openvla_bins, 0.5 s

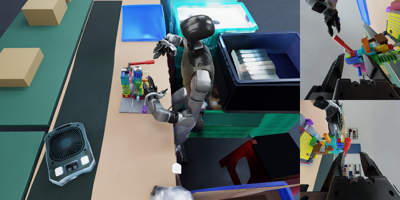R 25 -244 1079, -56 64 -52, 1 -62 -78, 34. L -14 -103 1056, -25 -85 47, -50 53 69, 45. Camera 948, 0 -61 -79

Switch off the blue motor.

128 128 128 128 128 128 105 129 133 126 128 128 129 140
